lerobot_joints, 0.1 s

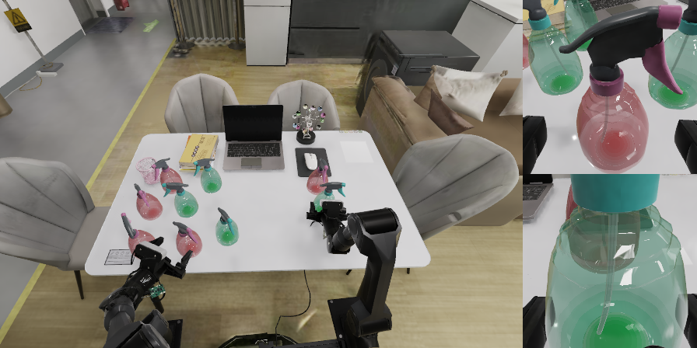R joints 6 114 -30 12 -64 2, 412 -278 52, 93 -7 -35, -7 -100 -1, 81. L joints 44 62 -8 94 -56 -46, 227 261 127, 85 -34 -41, -42 -90 -12, 89. Camera -115 0 864, 66 -3 -75, -5 -100 0
{"right_j1.pos": 5.7, "right_j2.pos": 113.5, "right_j3.pos": -29.6, "right_j4.pos": 12.2, "right_j5.pos": -63.7, "right_j6.pos": 1.7, "right_grip.pos": 89, "left_j1.pos": 44.3, "left_j2.pos": 62.4, "left_j3.pos": -8.3, "left_j4.pos": 94.2, "left_j5.pos": -56.2, "left_j6.pos": -46.3, "left_grip.pos": 99}

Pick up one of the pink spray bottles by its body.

{"right_j1.pos": 5.4, "right_j2.pos": 114.0, "right_j3.pos": -29.8, "right_j4.pos": 11.3, "right_j5.pos": -64.3, "right_j6.pos": 1.6, "right_grip.pos": 73, "left_j1.pos": 44.8, "left_j2.pos": 66.7, "left_j3.pos": -6.8, "left_j4.pos": 90.2, "left_j5.pos": -57.5, "left_j6.pos": -45.6, "left_grip.pos": 100}
